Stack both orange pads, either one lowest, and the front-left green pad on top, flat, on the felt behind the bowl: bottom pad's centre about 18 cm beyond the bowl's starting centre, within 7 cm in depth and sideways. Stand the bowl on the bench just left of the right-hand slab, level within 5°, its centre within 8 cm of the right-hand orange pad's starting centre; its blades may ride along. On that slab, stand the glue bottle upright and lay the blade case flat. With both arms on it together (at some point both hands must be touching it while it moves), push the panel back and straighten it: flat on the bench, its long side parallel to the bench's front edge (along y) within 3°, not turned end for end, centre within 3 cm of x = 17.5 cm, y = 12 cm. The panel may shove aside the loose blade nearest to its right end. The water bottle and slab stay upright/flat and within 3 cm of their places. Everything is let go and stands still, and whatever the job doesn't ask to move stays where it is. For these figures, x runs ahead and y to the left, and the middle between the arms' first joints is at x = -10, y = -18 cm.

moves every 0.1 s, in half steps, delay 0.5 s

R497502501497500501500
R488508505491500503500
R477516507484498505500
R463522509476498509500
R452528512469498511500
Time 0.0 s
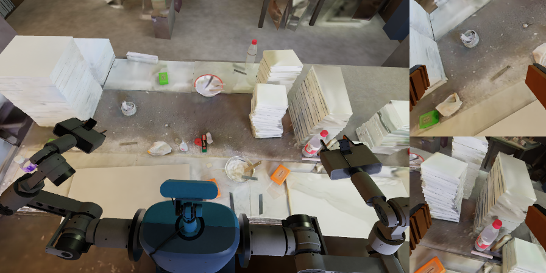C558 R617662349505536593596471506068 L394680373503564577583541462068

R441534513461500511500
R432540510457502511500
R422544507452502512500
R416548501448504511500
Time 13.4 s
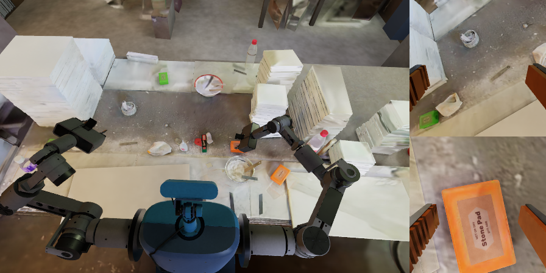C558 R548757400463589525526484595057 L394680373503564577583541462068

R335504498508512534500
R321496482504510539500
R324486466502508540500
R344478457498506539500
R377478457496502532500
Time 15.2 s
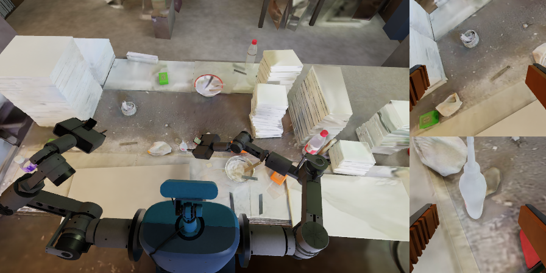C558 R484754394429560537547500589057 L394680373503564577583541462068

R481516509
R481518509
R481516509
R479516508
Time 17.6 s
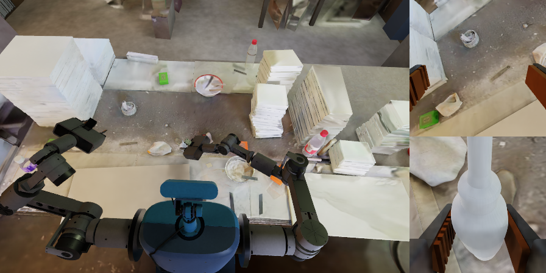C558 R472763398431560539549500587029 L394680373503564577583541462068

R504472499502510501500
R509474497506520500500
R511476497509520499500
R513474498509520499500
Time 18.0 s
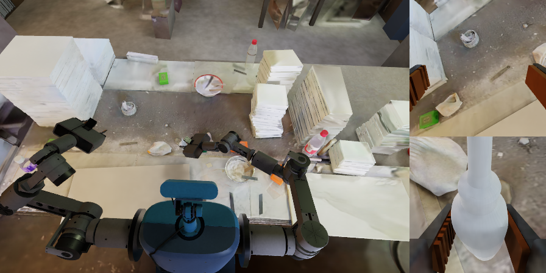C558 R472758398430560539549500587029 L394680373503564577583541462068

R513474498506522500500
R511474497509520499500
R511476497509520499500
R512476495507520498500
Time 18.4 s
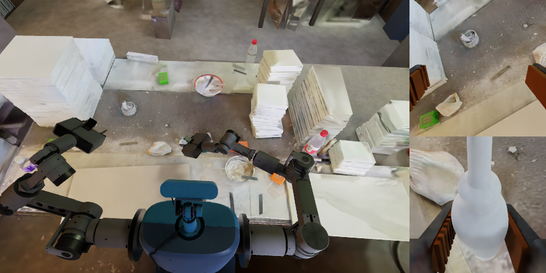C558 R473752398434559547557500582029 L394680373503564577583541462068

R505484497504512499500
R501494498
hold
hold
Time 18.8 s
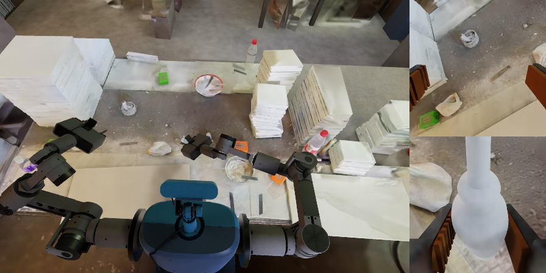C558 R476747397443557559570496571029 L394680373503564577583541462068

hold
R509502505498502499500
R538504518494512500500
R582508534489526501500
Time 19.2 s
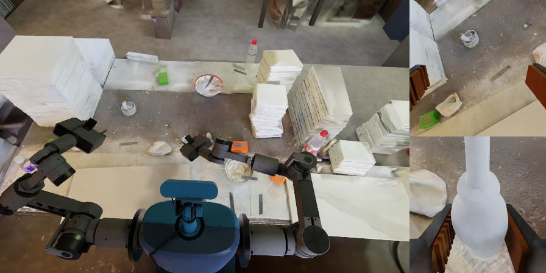C558 R477744396447555565575494566029 L394680373503564577583541462068

R623510543485538500500
R660512546483550501500
R694510544480560502500
R723508532480570504500
R742504511481578507500
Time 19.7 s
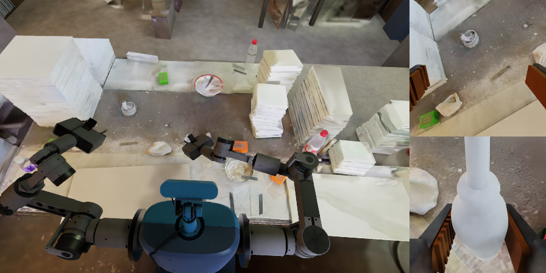C558 R483745399452557566579497561029 L394680373503564577583541462068

R754500486481582507500
R761496458483588507500
R757492428487592508500
R746490399491592508500
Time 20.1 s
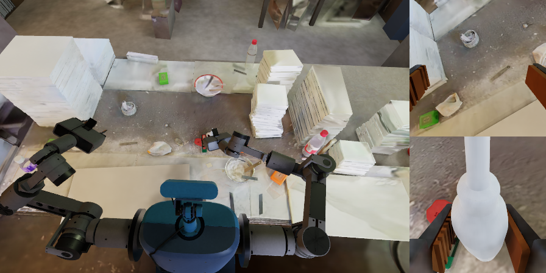C558 R519748407478567571597505525029 L394680373503564577583541462068

R726488374493592508500
R701486356494592506500
R671486344497588503500
R641488339497580501500
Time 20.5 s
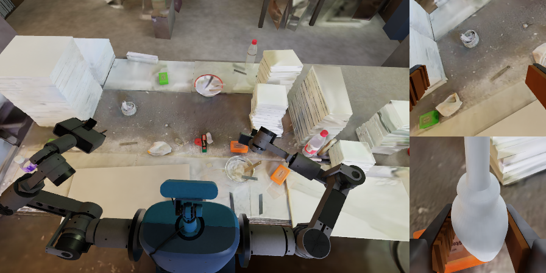C558 R572748401518576563592510462030 L394680373503564577583541462068

R615488341497574501500
R588488354500566500500
R562490371499556497500
R542492392499544497500
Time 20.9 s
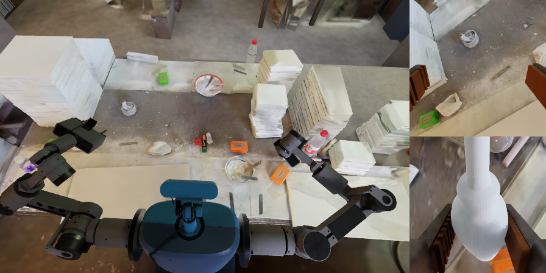C558 R617746374548580536546512412030 L394680373503564577583541462068

R527496422499532497500
R516498457500518500500
R505498483
R501500496
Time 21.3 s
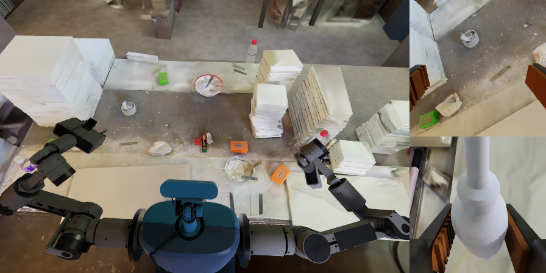C558 R639743341559580506495511401030 L394680373503564577583541462068

hold
hold
hold
R499508496494510494500
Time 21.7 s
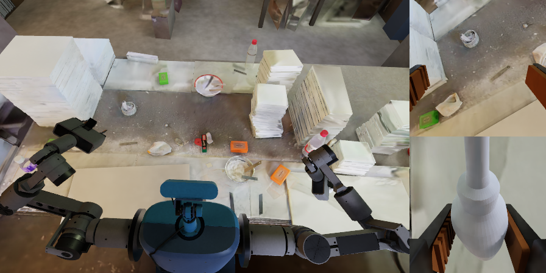C558 R644742328560580494475511404030 L394680373503564577583541462068

R499516491487520488500
R497520491484522484500
R497520491484522484500
R497520491485522487500
R497520491485524487500
R497520491486524485500
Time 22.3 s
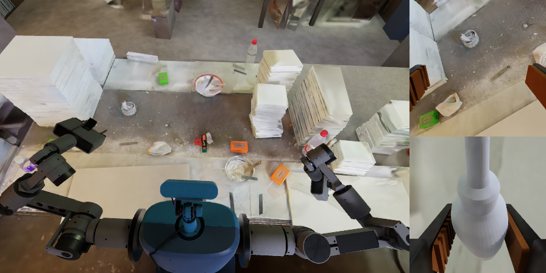C558 R644743327561578489470510405029 L394680373503564577583541462068

R495520490486522485500
R497522495490512493500
R499524497
R501524498
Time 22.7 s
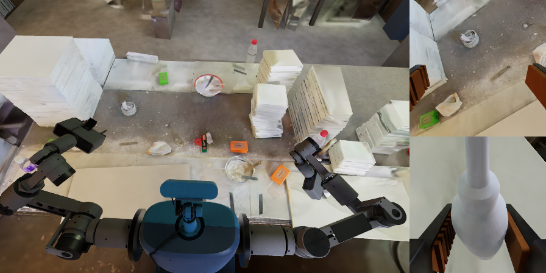C558 R643747325565569469454504411029 L394680373503564577583541462068

R500526500
R500520500
R500512500
R500510500
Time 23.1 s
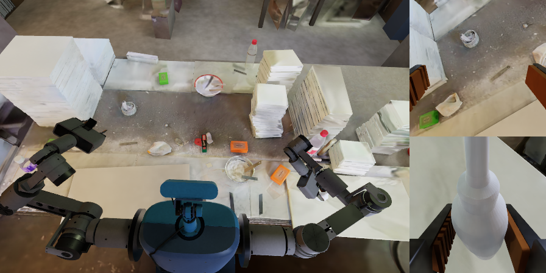C558 R643752323566561455444500417030 L394680373503564577583541462068

R500512500
R500506500500500500527
R500502500500500500527
R500500500500500500509
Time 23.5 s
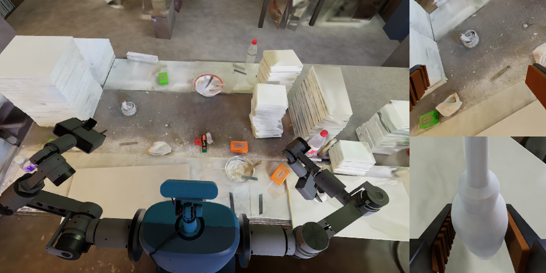C558 R643756323566561455444500417030 L394680373503564577583541462068

hold
hold
hold
R494494505
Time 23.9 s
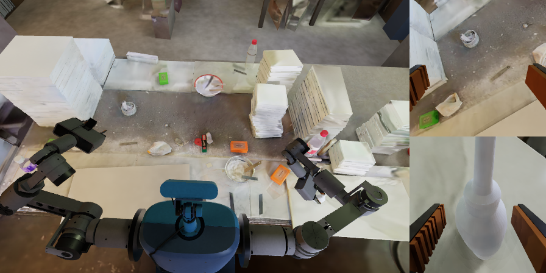C558 R643758323566561455444500417052 L394680373503564577583541462068

R486488510
R484486512
R484486512
R484486510
R484486510
R484486512
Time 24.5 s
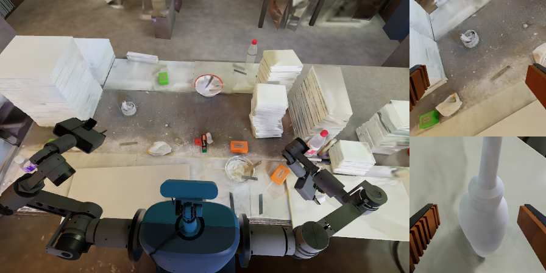C558 R642757324566561455444500417056 L394680373503564577583541462068

R484486512
R484486512
R484484510
R486488510496492513512
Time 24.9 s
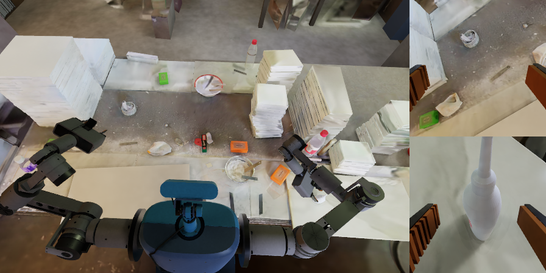C558 R639754326566561455444500417056 L394680373503564577583541462068

R488492511490484526512
R489492509488482530500
R489492509490482531500
R491492510490482532500
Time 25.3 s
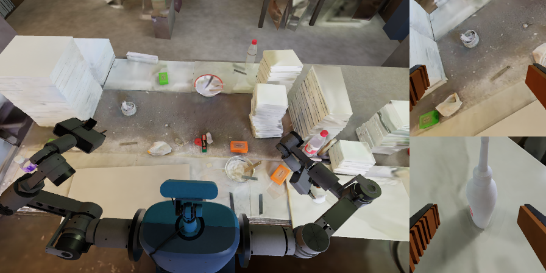C558 R635751328566561455444500417056 L394680373503564577583541462068

R491492510488480532500
R489492509488482530500
R489492509488482530500
R489492509488482532500
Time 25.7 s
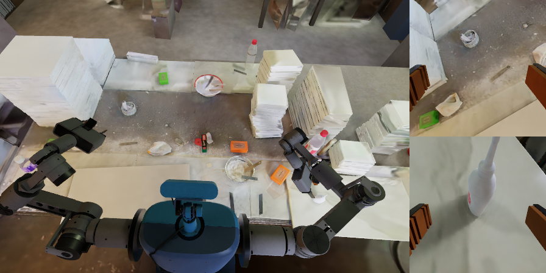C558 R633749330559569458455485412068 L394680373503564577583541462068

R489492509488482532500
R489492509488482530500
R489492509488482530500
R489492509488482532500
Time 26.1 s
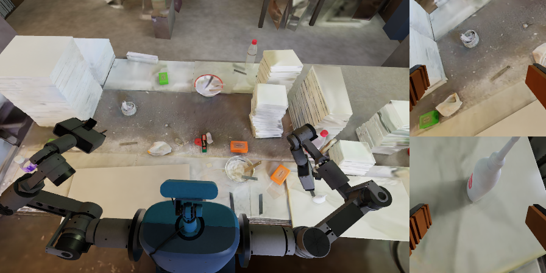C558 R631748332548578459474468409068 L394680373503564577583541462068

R489492509488482532500
R489490509488482530500
R489490509488482530500
R489492507488482532500
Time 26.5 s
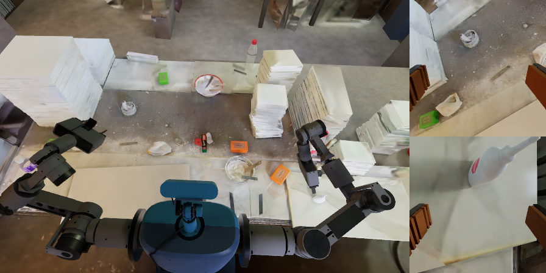C558 R628746334535583457496455411068 L394680373503564577583541462068

R489492507488482532500
R494494505495490517500
hold
hold
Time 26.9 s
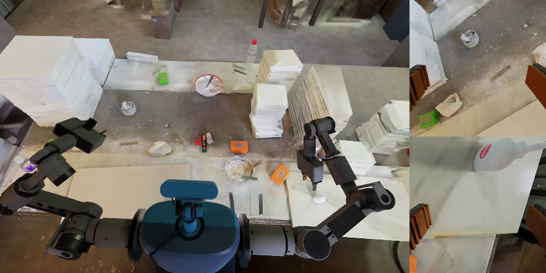C558 R626744336521586453520449416068 L394680373503564577583541462068

hold
hold
R476518524503490516500
R418550575517468547500
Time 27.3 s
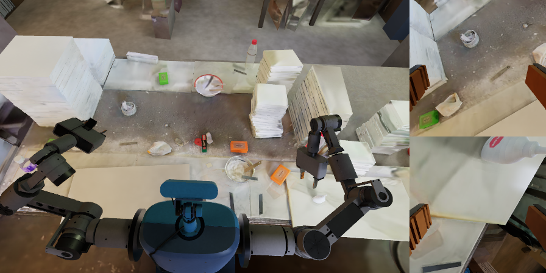C558 R625743337511586450537449422068 L394680373503564577583541462068

R372566608529456568500
R388546590525468554500
R450518539512488523500
R489504507
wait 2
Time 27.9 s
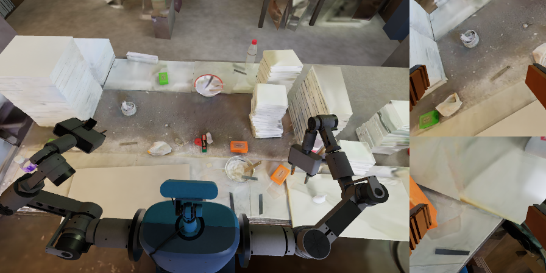C558 R613749348498591459559467426068 L394680373503564577583541462068

hold
R497500501513496492500
R496502501526492483500
R497500501529492480500
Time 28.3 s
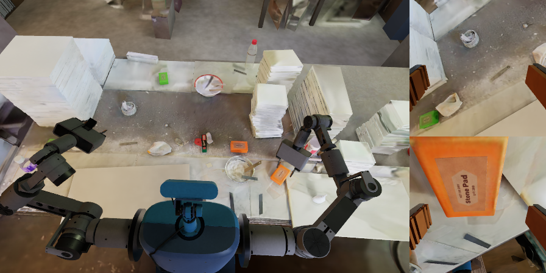C558 R603753356487593465570484431068 L394680373503564577583541462068

R497500503530492478500
R497512501519494487500
R500524500505498497500
R502528501
R502528501
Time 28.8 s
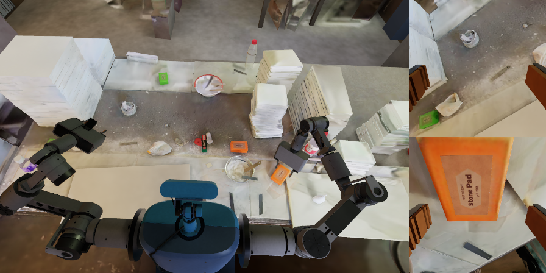C558 R602754356495597476572487432068 L394680373503564577583541462068

R500528500
R500528500
R500528500
R501528498
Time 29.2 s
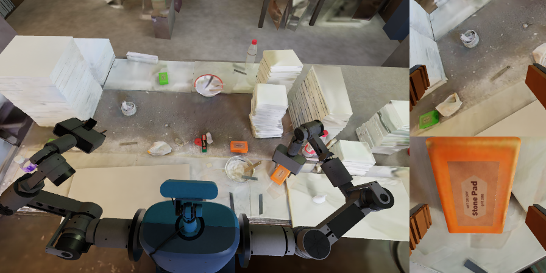C558 R602757356503599487573489432068 L394680373503564577583541462068

R501522498
R500514500
R500506500500500500494
R500502500500500500494
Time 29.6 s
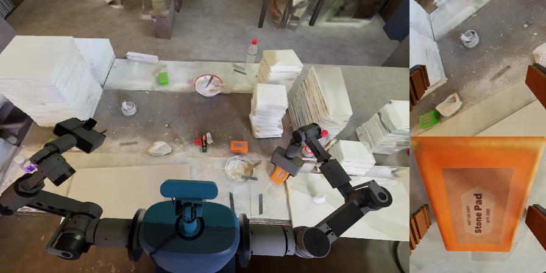C558 R602762356503599487573489432068 L394680373503564577583541462068

R500500500500500500487
R500500500500500500487
R500500500500500500487
R500500500500500500487
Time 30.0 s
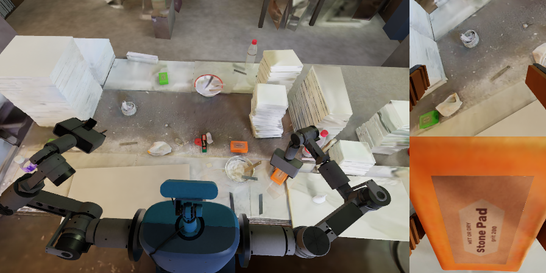C558 R602766356503599487573489432067 L394680373503564577583541462068

R500500500500500500494
R500500500500500500494
R500488500500500500494
R500478500500500500504
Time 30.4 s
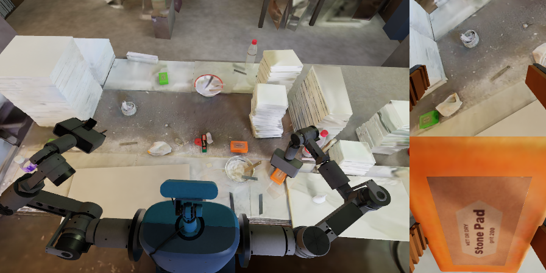C558 R602766356503599487573489432056 L394680373503564577583541462068

R500472500
R500472500
R500472500
R500472500
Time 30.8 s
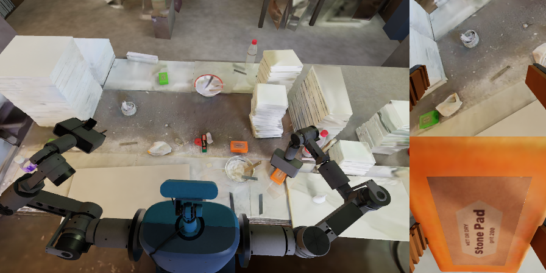C558 R602766356503599487573489432056 L394680373503564577583541462068

R494474505499502502500
R491476508499506504500
R489476509498508506500
R489474509498510506500
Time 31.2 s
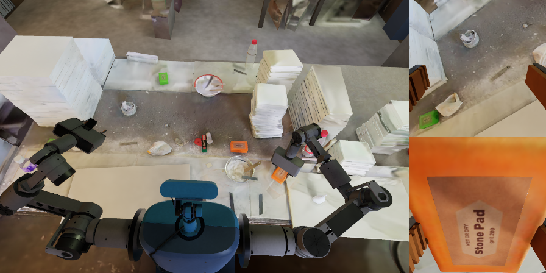C558 R602761356503599487573489432056 L394680373503564577583541462068

R489474509496510505500
R489476509496508505500
R487476508498508506500
R487476508498508506500
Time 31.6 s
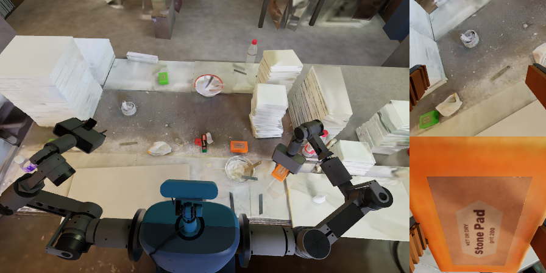C558 R601756357501599486571490430056 L394680373503564577583541462068

R489476509499508504500
R489476509499508504500
R489476509498508506500
R489476509498508506500
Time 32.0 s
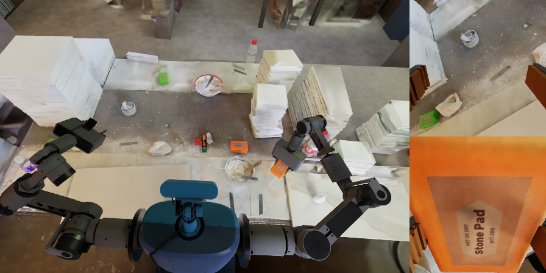C558 R598751359496599484566491426056 L394680373503564577583541462068

R489476509496508505500
R489476509496508505500
R487476508498508506500
R487476508498508506500
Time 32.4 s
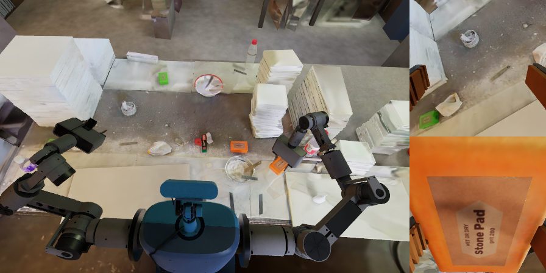C558 R596746361491598483562492422056 L394680373503564577583541462068

R492486506
R497496501
hold
hold
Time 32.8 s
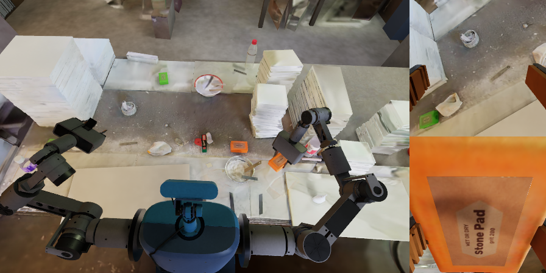C558 R594741363486597482557493418056 L394680373503564577583541462068

R490502512501506498500
R465514546504518499500
R430528583506532500500
R400540605508542500500
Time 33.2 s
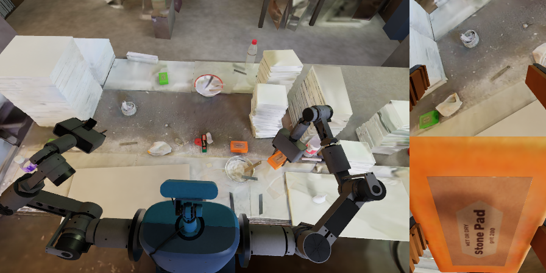C558 R592738364484597482555493417056 L394680373503564577583541462068

R379548613508548502500
R372552607507548504500
R376550587507544504500
R398542564505534504500
R436526537503520503500
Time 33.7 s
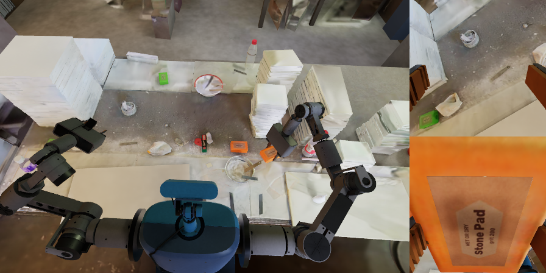C558 R582741376481598489538497408056 L394680373503564577583541462068

R473510512501508503500
R496502501
hold
hold
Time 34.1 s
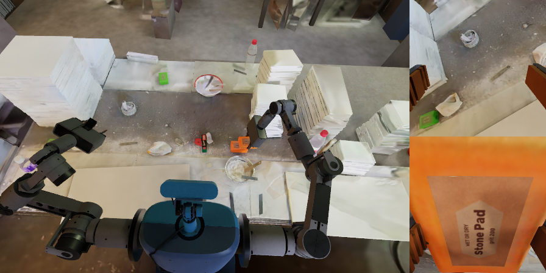C558 R557751397476597501504502400056 L394680373503564577583541462068

hold
hold
R497502501497502495500
R495506503495504490500
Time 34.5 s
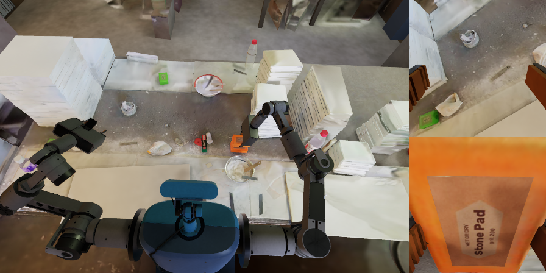C558 R552754400475597504497503400056 L394680373503564577583541462068

R494514500496502492500
R496522499
R500526500
R500526500
R500518500
R500512500
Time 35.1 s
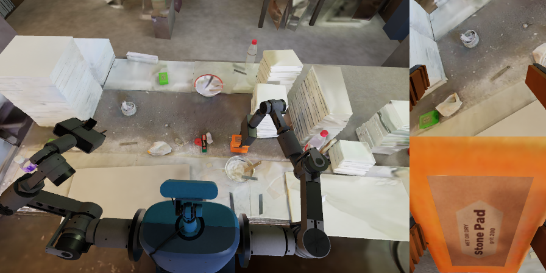C558 R551755401479598502496501400056 L394680373503564577583541462068

R500512500
R500512500
R502506501500500500514
R502502501500500500513
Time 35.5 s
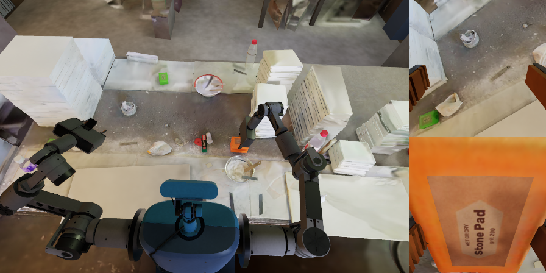C558 R551759401479598502496501400056 L394680373503564577583541462068

R500500500500500500505
hold
hold
hold
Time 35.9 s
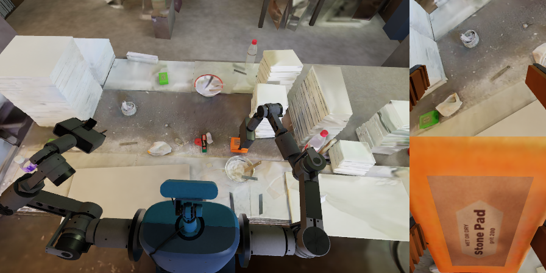C558 R551762401479598502496501400060 L394680373503564577583541462068

R500488500
R500478500
R500474500
R500472500
R500472500
R500474500
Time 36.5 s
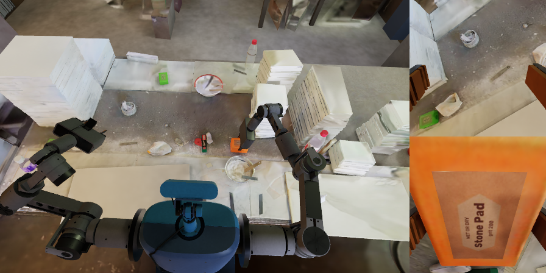C558 R551762401480598502496501400068 L394680373503564577583541462068

R498478499504488493494
R496480501507476485494
R493482502508472482487
R493482502510470482487
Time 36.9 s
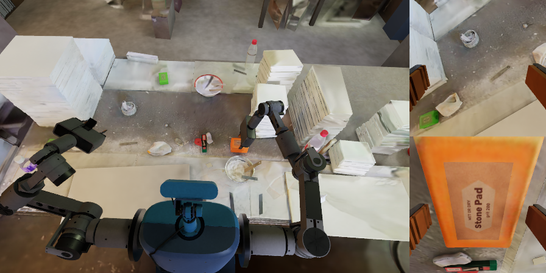C558 R552757401480598502495501400068 L394680373503564577583541462068

R493482502510470482492
R495482503508472482495
R494482500508472482500
R496482501510472482500
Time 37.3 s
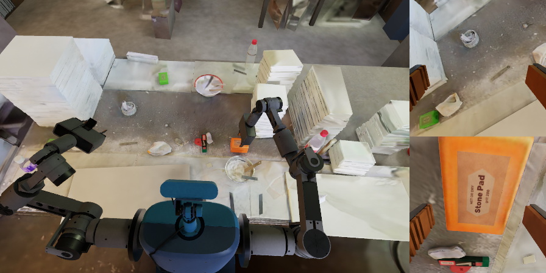C558 R551752401486599503507504400060 L394680373503564577583541462068

R495482503509470484500
R497482503507472483500
R495482503508472482500
R493482502510470482500
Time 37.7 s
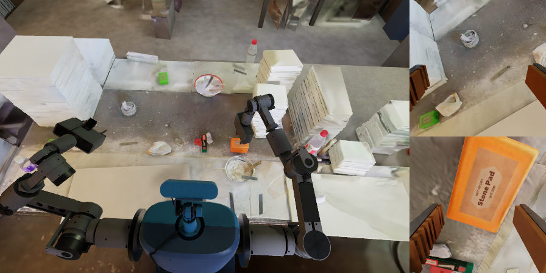C558 R550749401499600508529508405050 L394680373503564577583541462068

R497490501506484489500
hold
hold
hold
